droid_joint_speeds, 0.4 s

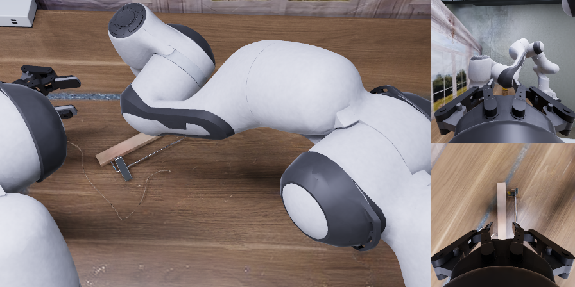R joints 29 47 11 -82 -28 124 68, 603 139 75, 13 -22 -97, -87 -49 0, 47. L joints 9 33 33 -112 -74 47 103, 468 314 312, 1 -99 16, -100 -1 2, 47. Camera -11 77 1036, 47 -1 -88, -1 -100 0

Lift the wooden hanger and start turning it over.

[0.00, 0.00, 0.00, 0.00, 0.00, 0.00, 0.00, 0.45, 0.04, 0.09, -0.06, 0.09, -0.11, -0.06, -0.06, 0.45]
